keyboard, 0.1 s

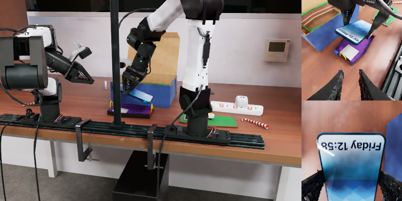R -82 267 971, -41 91 9, 21 -1 98, 76. L -221 223 925, 76 57 32, 40 -2 -92, 21. Camera 367, 0 31 95, 100 -1 0

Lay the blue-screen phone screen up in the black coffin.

R> a2 f2 s1 x42
